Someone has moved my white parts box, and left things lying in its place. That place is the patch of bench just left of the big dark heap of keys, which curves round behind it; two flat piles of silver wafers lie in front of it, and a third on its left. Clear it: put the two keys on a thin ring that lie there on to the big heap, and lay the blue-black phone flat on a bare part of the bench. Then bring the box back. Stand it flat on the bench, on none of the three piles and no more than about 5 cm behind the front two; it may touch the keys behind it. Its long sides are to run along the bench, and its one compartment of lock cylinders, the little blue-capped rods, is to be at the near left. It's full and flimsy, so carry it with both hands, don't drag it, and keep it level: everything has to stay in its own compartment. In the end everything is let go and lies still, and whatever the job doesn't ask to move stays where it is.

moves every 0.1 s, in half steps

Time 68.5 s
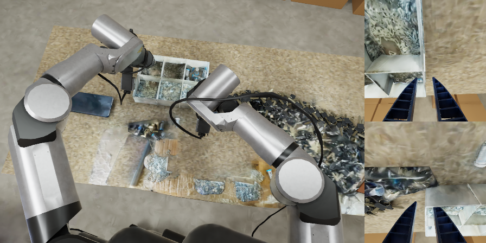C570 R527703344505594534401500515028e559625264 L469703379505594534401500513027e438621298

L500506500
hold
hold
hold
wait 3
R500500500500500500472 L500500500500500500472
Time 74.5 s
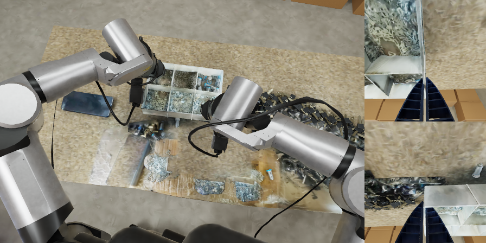C570 R536690327505594534401500514003e580609259 L480691362505594534401501513003e431610293

R515500474 L512502473499500503498
R515500474 L512502473
R510500484 L507502483
R510502484 L507502483e494506500
R512502479 L510502478e493506498
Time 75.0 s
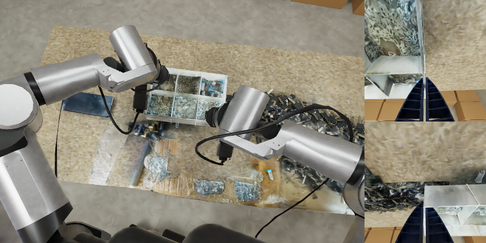C570 R539690323505594534401500514003e585607256 L483690357504594534401500512003e430609293

R517502474 L514504472
R516502472 L512504471
R515500474 L512502473
R515500474 L512502473500500500498
R515502474 L512502473
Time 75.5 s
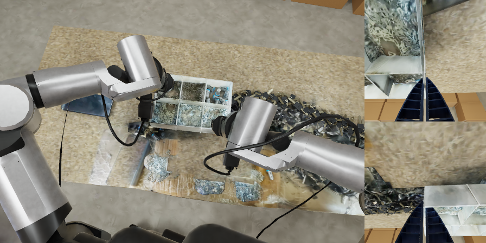C570 R543690316505594534401500514003e591605253 L486690351505594534401501512003e430608292

R514502472 L512502473
R509502482 L507502483
R509502482 L507502481
R514502477 L509502476
R516502472 L512502473
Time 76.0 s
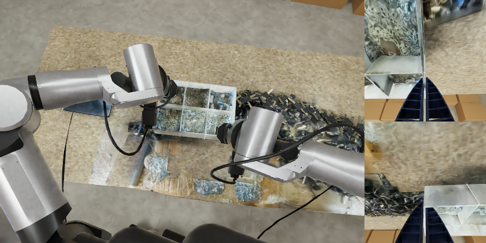C570 R546690311505594534401500514003e595604250 L489690345505594534401501512003e430607292

R517502474 L512502473
R517502474 L514504472
R516502472 L514504472
R516502472500500500499 L512502471
R517502474 L512502471
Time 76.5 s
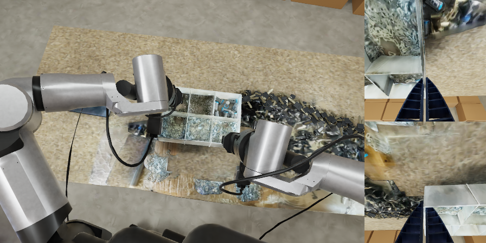C570 R550690305505594534401500513003e600602246 L493690339505594534401501512003e431606292

R511502482 L507504483
R511502482 L507504483499500503498
R514502477 L509502476
R514504472 L512502471
R516504472 L512502473
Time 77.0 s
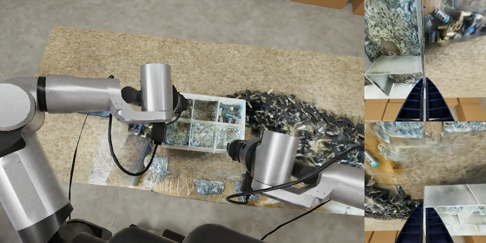C570 R553690300505594534401500513003e604602242 L496690334505594534401501511003e432606292

R516502472 L514502472
R516502472 L514502472
R516502472 L512502471
R515502474 L512502473
R511502482 L509502482
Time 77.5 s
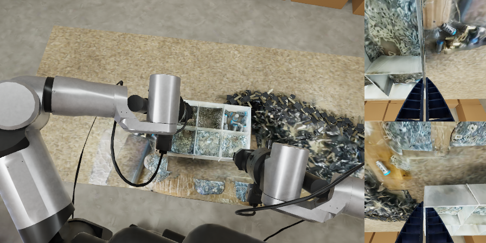C570 R557690294505594534401500513003e608601238 L500690328505594534401501511003e435605293

R510506484498500501499 L507506483
R511510482 L507510481
R510510480 L509512481
R509510481 L507510481
R507510483 L505510482
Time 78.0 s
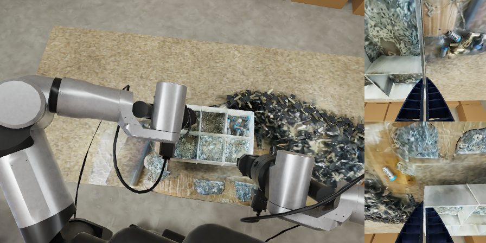C570 R559692290505594534401500513003e610601235 L502692324505594534401501511003e437605294

R507510483 L503510484
R506508486 L504508486
R506508486 L504508486
R507506487 L502508487
R505506488 L502508487501500502498
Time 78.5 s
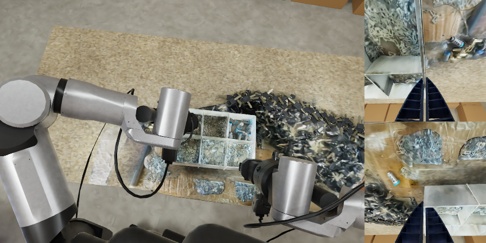C570 R561693288505594534401500513003e612602233 L503693321505594534401501511003e439605294

R505506490 L501508489
R503506489 L501506491
R503506491 L499506492
R503506491 L499506492
R503506491 L499506490
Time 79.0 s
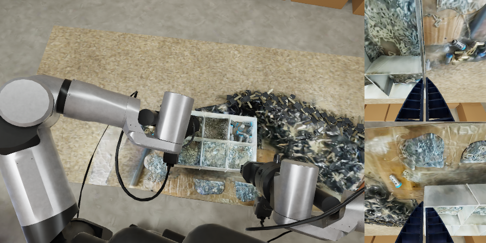C570 R562694286504594534401500513003e613602232 L504694320505594534401501511003e440605294

R503504491 L499506490
R503504491 L501506491
R503506491 L501506491e511494501
R503506491 L499506492
R503504491 L499506490
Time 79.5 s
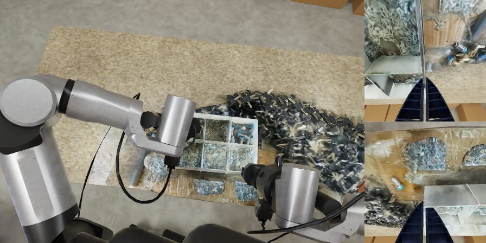C570 R562694285504594534401500513003e613602231 L505694318505594534401501511003e441605295

R503504491 L501506489
R503504491 L499506492
R500504494 L498504494
R501504496 L497504497
R499502498 L497504497
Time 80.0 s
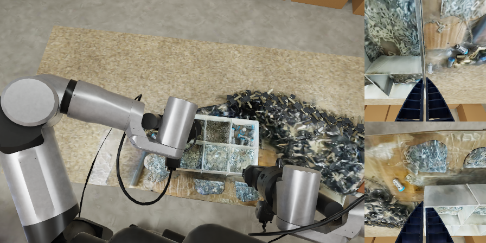C570 R563695284504594534401500513003e614603230 L506695317505594534401501511003e442605295

R499502498 L497504497
R501502496 L497504497
R501502496 L497504497
R499502496 L497504497
R499502498 L497504497
L497502497
L497502499
hold
L497502499
L497502499
L497502499
hold
R501512497500498500499 L497514497
R501524496 L498524494498498501498
R501520496 L498520494
R501520497 L499520498
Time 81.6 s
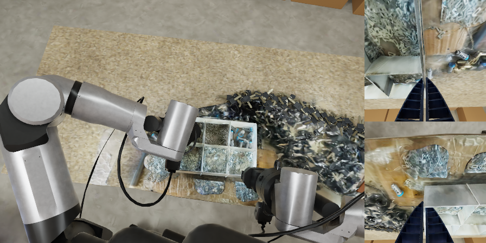C570 R563698283504594534401500512003e614604231 L505698316504594534401500511003e443606296

R502524499 L501524502
R499524498 L497524499
R499514498 L498514501
R502508499 L500508500
R502506499 L500506500
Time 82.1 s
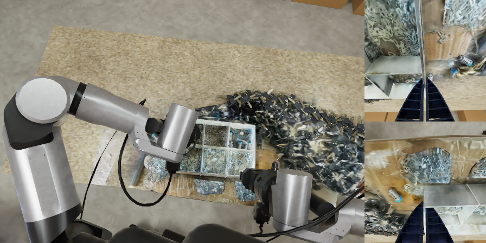C570 R563702283504594534401500512003e614607232 L505702316504594534401500511003e444608296

R500506500 L498506501
R500504500500500500526 L501504502500500500525
R502504499500500500526 L500502500500500500525
R499502498500500500517 L501502497500500500518e497510503
L501504497e497510503
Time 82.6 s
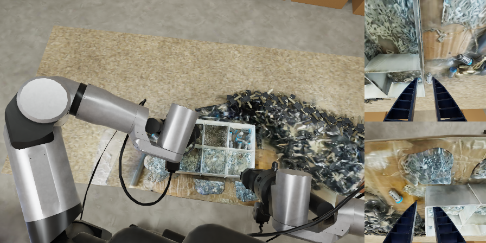C570 R563703283504594534401500513027e614607233 L505703317503594534401500510027e443609297

L503504495
L503502495
L503502497
R497488499 L503490497
R498476501 L503478497
R499468504 L504468499
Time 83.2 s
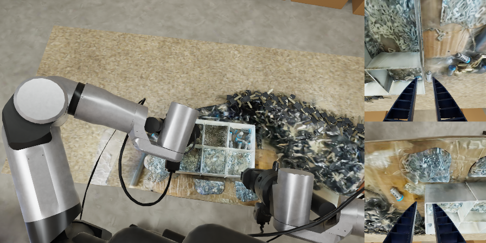C570 R563700283504594533401500513027e614605232 L505700317503594534401500510027e443608296

R499468503 L503470497
R499468503 L504470499
R501468502 L504470499
R501468502 L504470499
R501468502 L504470499
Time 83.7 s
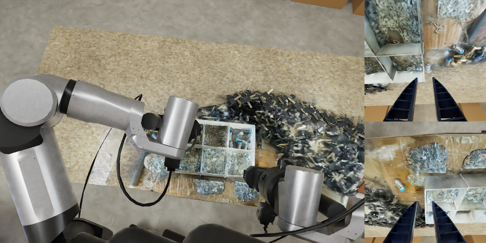C570 R563693283504594533401500513027e614601229 L505693317503594534401499510027e441605295

R499478503 L504480499e499480492
R499490504 L504492499e503484495
hold
hold
hold
hold
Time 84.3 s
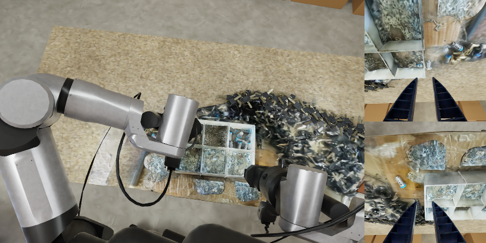C570 R563691283504594534401500512027e614600228 L505691317504594534401500511027e442602294

hold
hold
R504498511500490500500 L498500488498490501500
R507498523498482501500 L495500478496482499500
R510500526496482501500 L498500473496482501500
R512502524496484501500 L498498475496484501500
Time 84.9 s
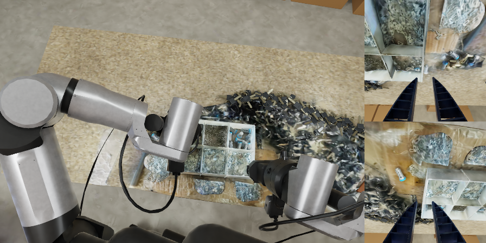C570 R564690287500595533400500499027e615601227 L504691312499595532400500498027e444602294

R508504527496484501500 L500498475496484499500
R507504527496484501500 L500498473496480499500
R505502528496482501500 L502500472496480501500
R503502524496484501500 L503500476498484501500
R502502527498484501500 L505498477497484499500
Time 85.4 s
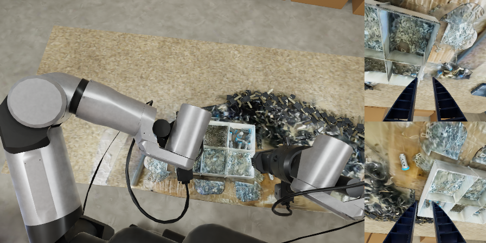C570 R566690294495596529402500482027e615602228 L504691306494596528402500480027e448601294

R498502528497480499500 L506498473496482499500
R498502528496480499500 L508500472496480499500e523486495
R498502526496484501500 L506500479496484499500e520486496
R498502526498484501500 L507498481497484499500
R496502527497480499500 L510500478497480499500
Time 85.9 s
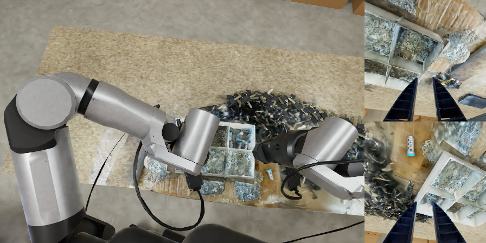C570 R565691301490596525407500464027e613604232 L505691299491597522407500462027e452599294

R494504527496480499500 L511500475496480499500
R495504523496484499500 L509500481496484499500
R492504521497484499500 L511500482497484497500
R491502524497480499500 L514500479497480497500
R489502526496478499500 L516500476495478497500
